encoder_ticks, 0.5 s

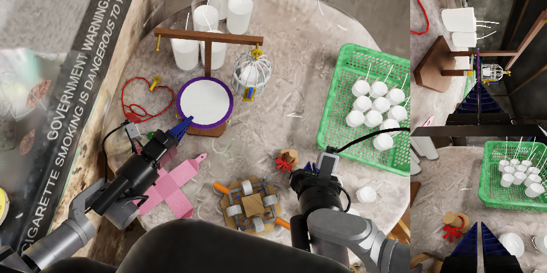R joints -54 -56 98 -107 13 59 26, 415 -212 57, 77 4 -64, 6 -100 0, 11. L joints 1 23 -27 -79 15 -30 -2, 424 130 131, 93 -37 0, 0 0 100, 4. Camera 138 7 914, 30 9 -95, 27 -96 0
1433,1409,3158,833,2200,2715,2339,11,2062,2310,1745,1149,2216,1708,2021,4

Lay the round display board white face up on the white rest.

1433,1409,3158,833,2200,2715,2339,11,2039,2301,1738,1208,2213,1672,2015,0
